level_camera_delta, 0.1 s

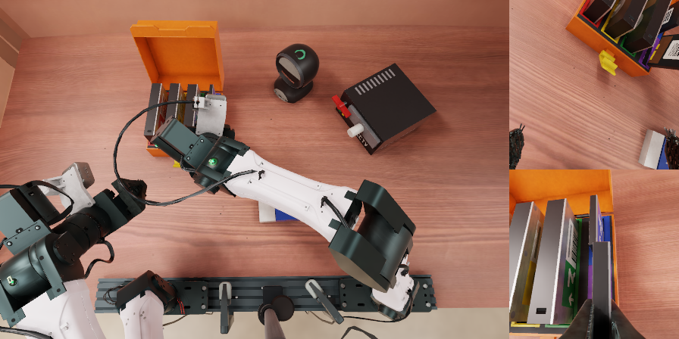R -112 627 307, -9 65 75, 99 17 -3, 9. L -260 575 132, 16 77 62, 81 -46 36, 91. Camera 787, -2 95 31, 100 2 0

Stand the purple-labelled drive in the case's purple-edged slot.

R500504505501500502491 L500500500500500500501
